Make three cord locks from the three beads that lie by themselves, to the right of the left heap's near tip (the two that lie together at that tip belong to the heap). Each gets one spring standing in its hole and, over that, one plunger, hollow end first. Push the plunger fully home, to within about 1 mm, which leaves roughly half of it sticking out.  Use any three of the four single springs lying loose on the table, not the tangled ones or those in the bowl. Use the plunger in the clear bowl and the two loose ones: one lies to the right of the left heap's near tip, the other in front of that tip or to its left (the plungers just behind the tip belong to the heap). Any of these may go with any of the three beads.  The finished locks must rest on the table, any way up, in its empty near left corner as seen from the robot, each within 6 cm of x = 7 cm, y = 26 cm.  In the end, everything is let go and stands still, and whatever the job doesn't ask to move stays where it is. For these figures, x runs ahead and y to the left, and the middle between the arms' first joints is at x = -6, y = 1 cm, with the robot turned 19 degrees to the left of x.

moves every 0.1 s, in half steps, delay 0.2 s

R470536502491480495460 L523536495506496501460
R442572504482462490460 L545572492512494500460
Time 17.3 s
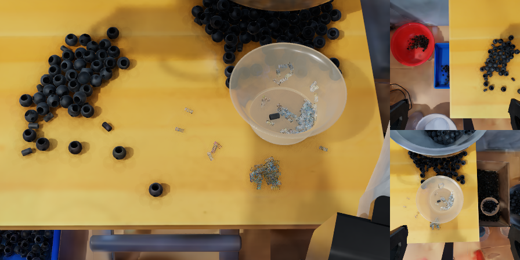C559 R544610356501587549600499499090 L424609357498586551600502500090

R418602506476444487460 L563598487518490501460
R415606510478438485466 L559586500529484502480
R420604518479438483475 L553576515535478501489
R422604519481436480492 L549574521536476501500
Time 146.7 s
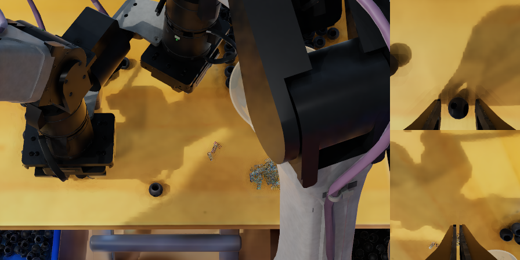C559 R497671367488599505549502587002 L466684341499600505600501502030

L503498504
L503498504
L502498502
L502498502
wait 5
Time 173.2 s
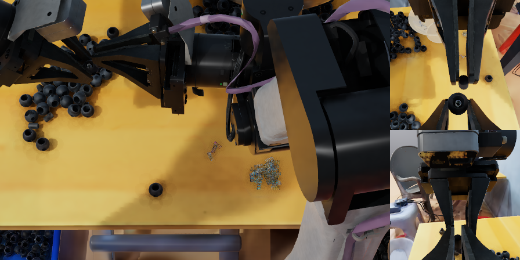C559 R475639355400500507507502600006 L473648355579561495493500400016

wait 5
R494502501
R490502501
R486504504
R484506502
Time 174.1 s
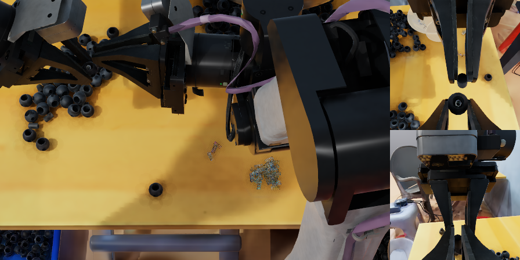C559 R475639355400500508508502600006 L472648355578562495493500400016

R482510503
R486512502
R488512504
R492508503
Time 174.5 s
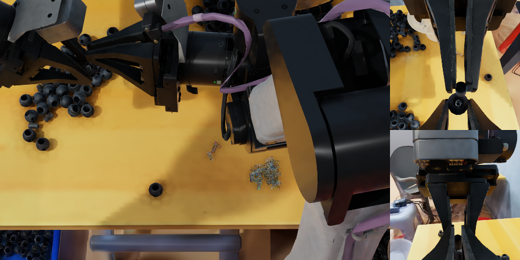C559 R474639355400500508508501600006 L472648355578562495493500400016

R494508501
R496508501
R496508499
R498506498
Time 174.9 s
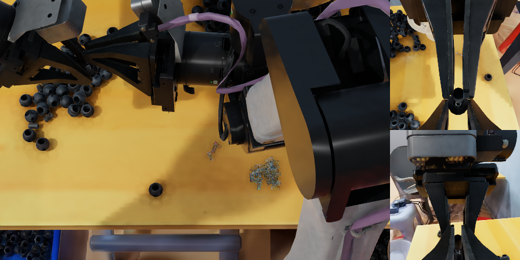C559 R473639356400500508508501600006 L472648355578562495493500400016

hold
hold
hold
hold
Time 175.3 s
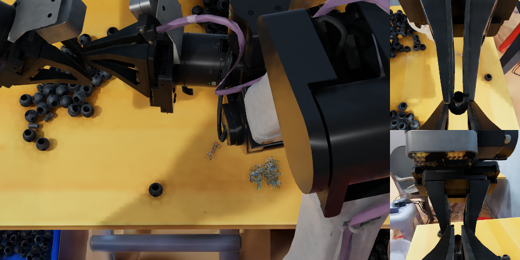C559 R473639356400500508508501600006 L472648355578562495493500400016

R498504498498496500495
R497506496498494500495
R497506496500494500495
R499502496500494500495
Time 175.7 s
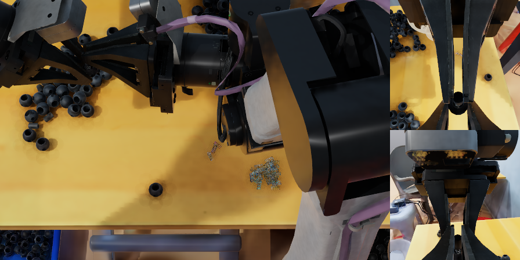C559 R473640356400500508508501600006 L472648355578562495493500400016

R499498496
R499498496
R499498496
R499498496
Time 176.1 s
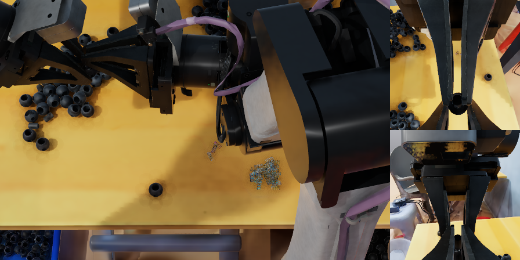C559 R472641356400500507507502600006 L472648355578562495493500400016

hold
hold
hold
hold
R500502498498496500495
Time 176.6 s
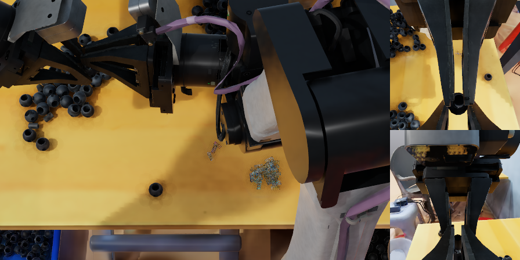C559 R472640356400500506506501600006 L472648355578562495493500400016

hold
hold
hold
hold
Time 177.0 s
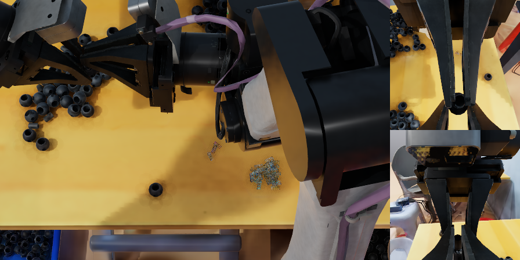C559 R472640356400500504504501600006 L472648355578562495493500400016

R500506500
R500508500498500498495
R500510500
R500512500496502499495
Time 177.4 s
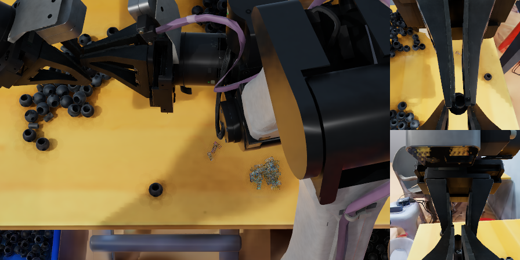C559 R472640356400499504504501600006 L472649355578562494493499400016

R500514500 L502494502
R500516502494500499495 L502492502
R500512500 L502490502
R500512500 L502488502
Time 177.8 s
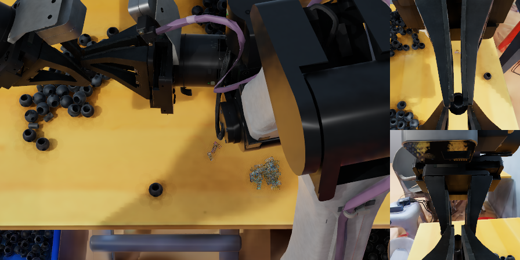C559 R472641356400500504504502600006 L472649354578563494493499400016

R500510500 L502488502
R500510500494502499495 L502488502
R500510500494502499495 L502488502
R500508500494502499495 L503488504
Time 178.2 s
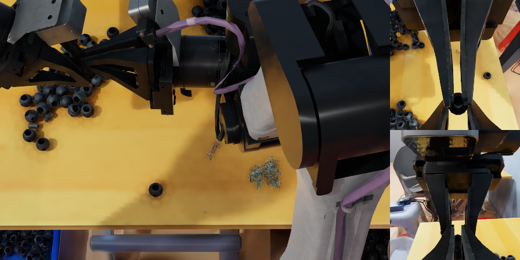C559 R472642356400500503503502600006 L472649354578563494493499400016

R500508500 L503488504
L503490504
L503490504
L503490504
